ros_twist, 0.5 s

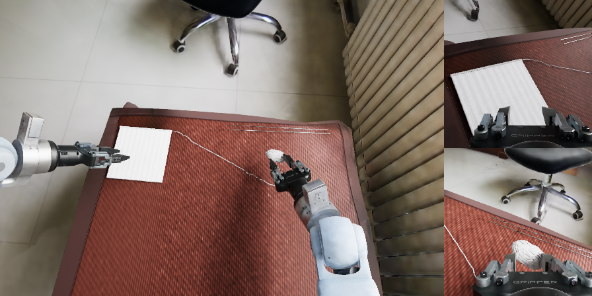R 674 -292 73, 79 29 -54, 41 -91 11, 34. L 648 130 89, 37 -57 -73, -48 -80 37, 46. Camera 365 -164 801, 41 3 -91, 7 -100 0

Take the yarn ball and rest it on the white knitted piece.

right_twist: {linear: {x: -0.030, y: 0.117, z: 0.008}, angular: {x: -0.04, y: -0.13, z: 0.34}}
right_gripper: {position: 0.000}
left_twist: {linear: {x: -0.022, y: -0.030, z: 0.021}, angular: {x: -0.19, y: 0.15, z: -0.12}}
left_gripper: {position: 0.048}
